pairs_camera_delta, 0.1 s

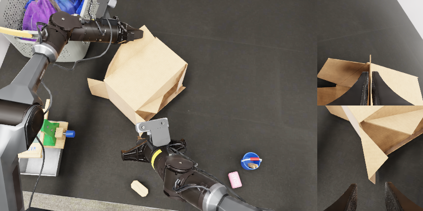R -33 91 750, -33 -23 92, 94 -13 31, 30. L -59 -209 808, 81 -9 57, 56 34 -75, 3. Camera 854, 0 -36 -93

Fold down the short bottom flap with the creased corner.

R: position x=+11 y=-16 z=-30 rotation rx=+6.3 ry=-14.5 rz=-3.6 grip=+1 | L: grip=-2
